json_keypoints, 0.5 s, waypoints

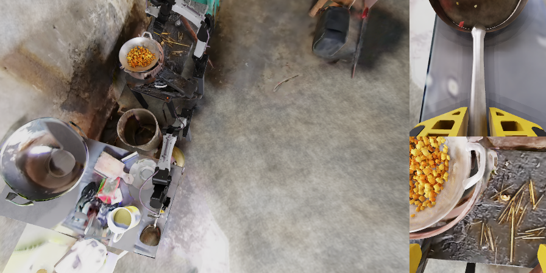R 277 -271 300, 43 0 -90, 1 -100 0, 94. L -40 805 234, 2 68 -74, 100 -2 0, 16. Camera -253 660 1458, 6 -24 -97, -97 -24 0
{"right": {"points": [225.4, -271.9, 408.6, 276.4, -214.4, 300.2, 277.9, -328.4, 300.4]}, "left": {"points": [-41.4, 724.4, 322.2, -21.6, 805.1, 233.8, -57.5, 805.8, 233.7]}}

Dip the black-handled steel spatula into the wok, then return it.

{"right": {"points": [225.4, -271.9, 408.8, 276.4, -214.4, 300.4, 277.9, -328.4, 300.6]}, "left": {"points": [-32.1, 734.8, 322.8, -20.8, 819.1, 237.5, -40.8, 819.3, 237.4]}}
